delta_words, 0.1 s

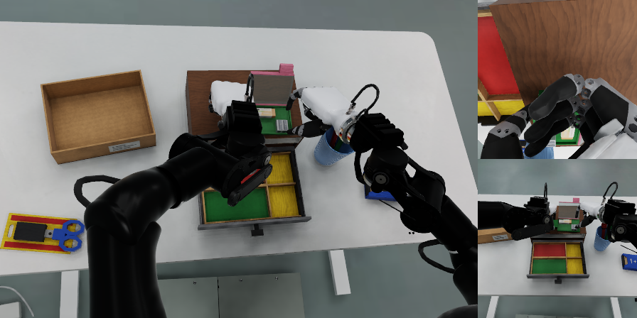R 234 768 383, -68 73 4, -2 -7 100, 43, tips -45 117 186, -46 179 203, -49 123 148, -68 130 138, -87 137 128. L 141 809 400, 38 92 2, -6 0 100, 41, tips 36 106 189, 38 182 200, 43 125 148, 65 130 140, 85 134 133. Camera 911, 15 92 35, 99 -17 0

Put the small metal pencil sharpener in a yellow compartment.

R left 9 down 19 away 3 tipnear 4 tipright 6 close 1t500500500i500500500l500500500 L left 1 down 1 near 1 tipaway 0 close 41i500500500
